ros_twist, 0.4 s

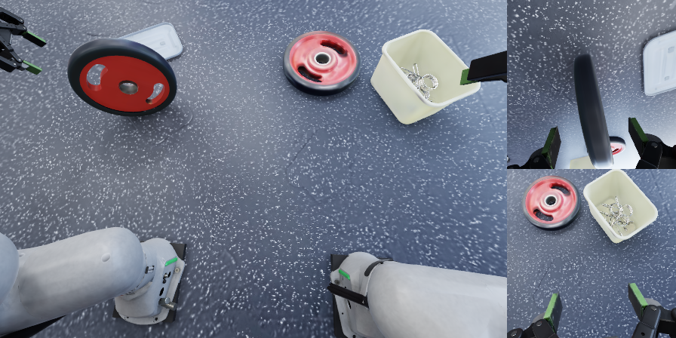R 350 -371 414, 51 -1 -86, -1 -100 1, 87. L 491 580 291, 13 -36 -93, 97 26 4, 88. Camera 70 -12 717, 33 5 -94, 7 -100 -3

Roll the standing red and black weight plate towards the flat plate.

right_twist: {linear: {x: 0.000, y: 0.000, z: 0.000}, angular: {x: 0.00, y: 0.00, z: 0.00}}
right_gripper: {position: 0.087}
left_twist: {linear: {x: 0.004, y: -0.005, z: -0.013}, angular: {x: -0.10, y: 0.07, z: 0.18}}
left_gripper: {position: 0.088}
